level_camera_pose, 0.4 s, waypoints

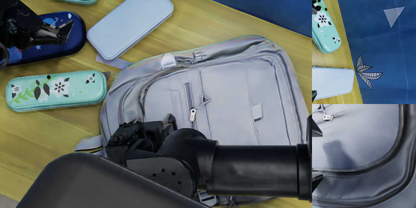R -3 843 98, 21 87 44, -96 27 -8, 61. L -201 764 325, 53 57 62, 76 0 -65, 107. Camera 914, 0 99 16, 100 0 0
R499711275521587544404527492061 L450691331553557562576500435107

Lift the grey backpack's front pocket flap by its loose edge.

R499713274521587544404527493060
